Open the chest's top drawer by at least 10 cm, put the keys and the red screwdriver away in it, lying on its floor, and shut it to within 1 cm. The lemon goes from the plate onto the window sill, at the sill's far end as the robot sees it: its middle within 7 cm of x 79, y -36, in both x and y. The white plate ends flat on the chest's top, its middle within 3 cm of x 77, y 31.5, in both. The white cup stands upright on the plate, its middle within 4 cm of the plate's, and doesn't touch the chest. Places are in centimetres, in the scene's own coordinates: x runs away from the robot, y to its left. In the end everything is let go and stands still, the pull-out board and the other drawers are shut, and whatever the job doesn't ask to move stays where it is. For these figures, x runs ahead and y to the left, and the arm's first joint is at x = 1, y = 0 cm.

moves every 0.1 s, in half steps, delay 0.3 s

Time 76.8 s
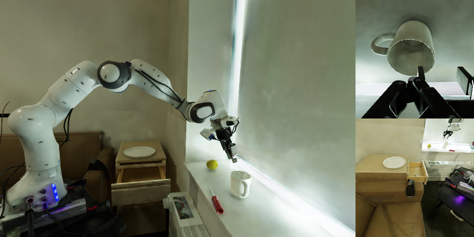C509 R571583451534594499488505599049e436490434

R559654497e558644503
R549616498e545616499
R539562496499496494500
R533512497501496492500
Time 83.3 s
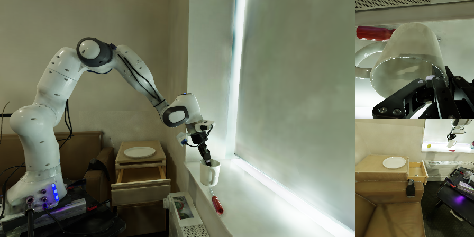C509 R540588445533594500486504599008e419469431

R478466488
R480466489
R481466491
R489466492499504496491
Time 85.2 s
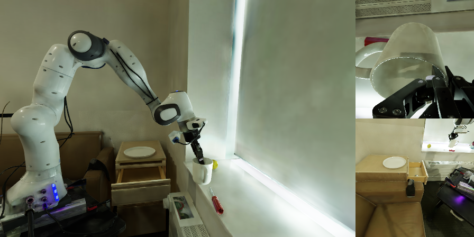C509 R532585443534594500486505599008e413464430

R503482496
R503482496
R503482496
R503482496
R503482496
R501484496
R500488498
R498494498
R496498499
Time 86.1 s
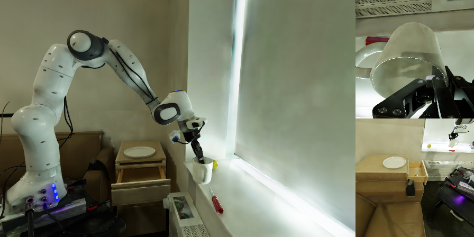C509 R532584443535594499487505599008e412463430

R496500499
R496500499
hold
hold
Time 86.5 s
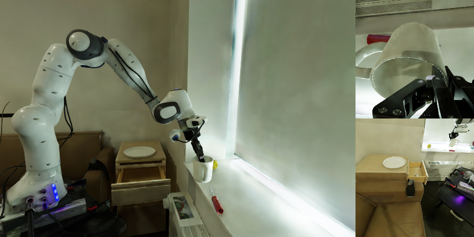C509 R533583443535593499488505599008e411463430

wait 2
R495502519500496502491e499502504
R488506577500486502491e499504520
R472512662498472502491e497510544
R444520760498454502491e493516570
R452518719500464502491e496516560
R424526771500454502491e492522578
R387534812498444502491e487530593
R414532743498456502491e496530576
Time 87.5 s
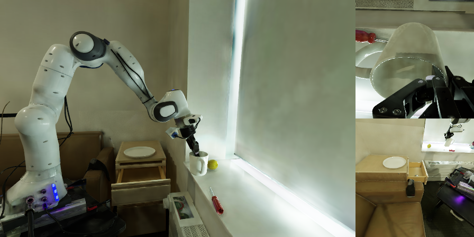C509 R527583466535594503474506596008e409463436

R359540797498446502491e482536596
R406534695498462500491e493532570
R343538746498450500491e474536585
R391532673498464500491e486532563
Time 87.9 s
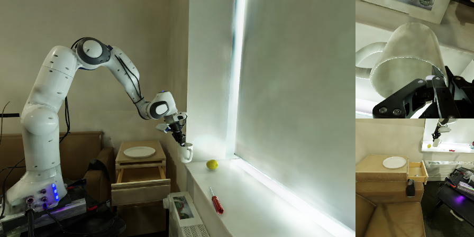C509 R511585503533594512452506588008e405464445

R311536729498450500491e465536581
R366530667500464500491e476532563
R289536705500452500491e455538576
R351532644500466500491e470532558
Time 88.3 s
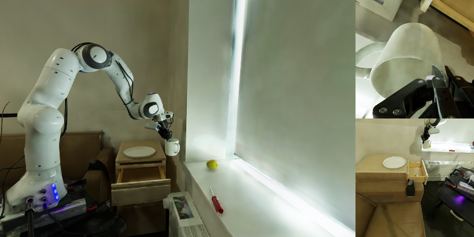C509 R485588540529594519431506572008e399467456

R285536668500456500491e453536567
R242540669500450500491e438540569
R301534630500462500491e454536557
R289536618502462502491e449536555
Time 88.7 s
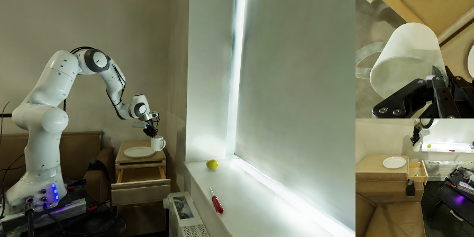C509 R454591566524594525416506554008e391469464

R321532591500468502491e456534548
R365528569500474500491e470530538
R421524550500484500491e483526530
R473520532500494500491
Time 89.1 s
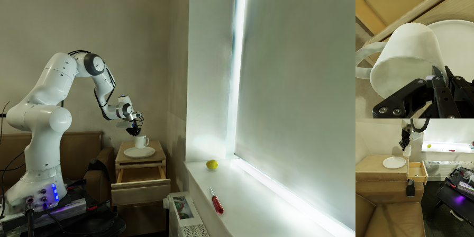C509 R418594584517594530406506535008e382471470

R507518521
R518516517
R516516517
R509516518
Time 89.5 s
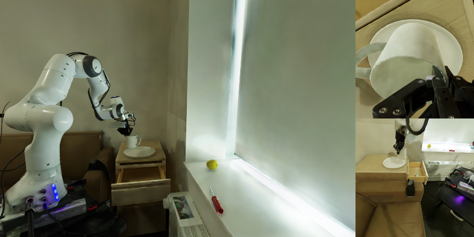C509 R402595590514594531404506526008e377473473

R508516515
R504514513
R503508509
R501506506
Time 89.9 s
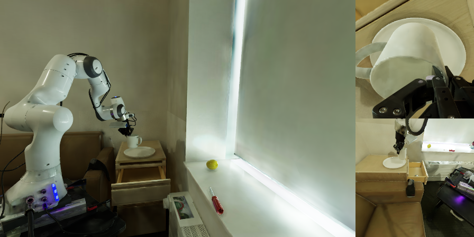C509 R404596591515594531404506526008e377474474

R501504504
R501504504
R501504504
R501504504
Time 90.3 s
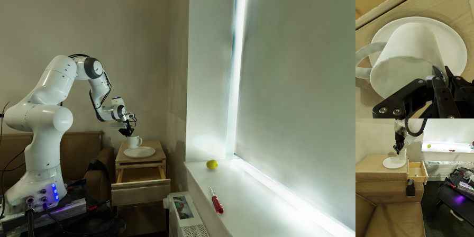C509 R404597591515594531404506527008e378475475

R501504504
R501504504
R500504502
R498504502
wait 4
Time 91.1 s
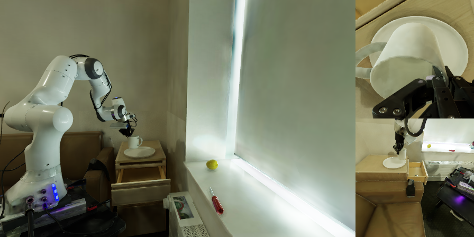C509 R405597592515594531404506527008e378475475

R503502509e503506505
R508512528e507522519
R517526555e510548538
R523546585e515578559
